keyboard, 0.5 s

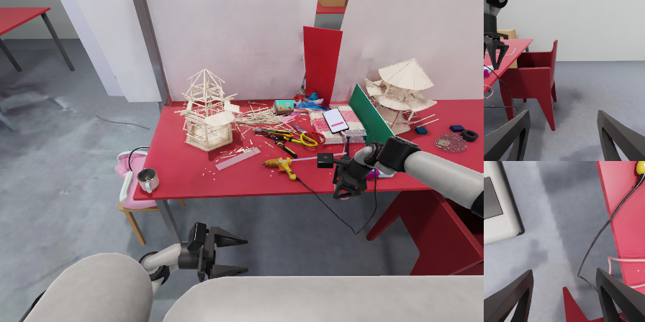R 288 578 442, -25 97 7, 23 -1 97, 54. L 2 522 216, 100 1 1, 1 0 -100, 59. Base. Camera 720, 0 72 70, 100 0 0

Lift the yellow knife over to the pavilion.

B 25 5 0.0
